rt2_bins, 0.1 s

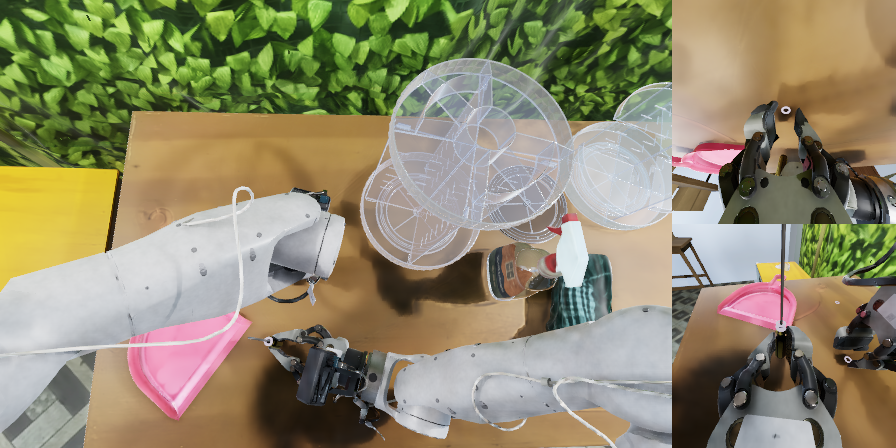R 298 57 60, 31 94 -16, 95 -30 6, 14. L 419 17 17, 0 0 -100, -26 -97 0, 21. Camera 299 7 720, 29 -7 -96, -1 -100 7

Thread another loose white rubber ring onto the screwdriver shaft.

0 128 128 128 128 128 128 255 128 128 128 127 128 128 213
